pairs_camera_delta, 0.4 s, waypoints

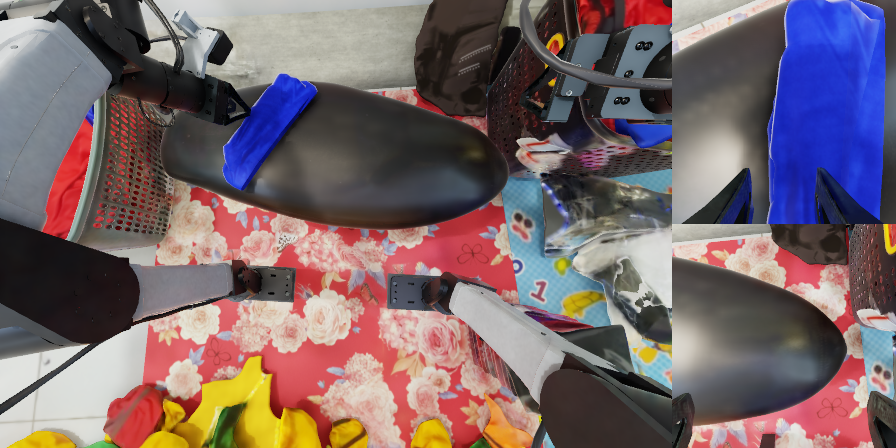R 279 -149 265, 2 -34 94, 100 3 -1, 98. L -194 -228 442, 41 -21 89, 87 40 -30, 37. Camera 738, -1 -14 -99

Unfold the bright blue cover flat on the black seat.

L: position x=+12 y=-18 z=+12 rotation rx=+4.6 ry=+5.0 rz=+5.4 grip=-1
